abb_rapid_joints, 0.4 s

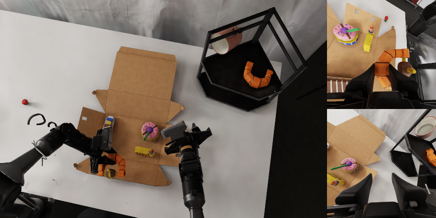R joints 21 78 -55 -10 26 -16, 371 -193 190, 68 12 -72, 52 -78 35, 52. L joints -22 96 -51 -56 55 90, 233 50 99, -13 -66 -74, -94 -16 30, 36. Camera 122 -165 1272, 27 6 -96, 21 -98 0
T_ROB_R: MoveAbsJ [20.7,78.4,-54.6,-9.7,26.2,-15.9], vmax, fine, tool0;
T_ROB_R: g_MoveTo 52.2;
T_ROB_L: MoveAbsJ [-22.2,95.8,-50.7,-56.3,55.1,89.9], vmax, fine, tool0;
T_ROB_L: g_MoveTo 35.5;

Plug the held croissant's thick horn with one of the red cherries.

T_ROB_R: MoveAbsJ [11.7,82.5,-55.2,-1.5,29.8,-9.8], vmax, fine, tool0;
T_ROB_R: g_MoveTo 52.3;
T_ROB_L: g_MoveTo 0.0;
